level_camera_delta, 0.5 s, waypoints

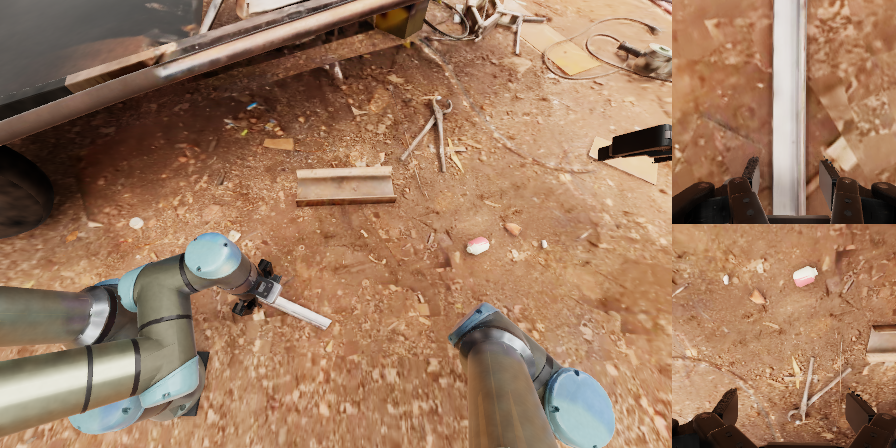R 469 341 289, 0 89 46, -100 -1 2, 88. L -200 724 145, 4 100 -2, -39 0 -92, 52. Camera 759, 0 90 44, 100 0 0

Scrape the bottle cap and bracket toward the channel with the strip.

L504513498500500500492
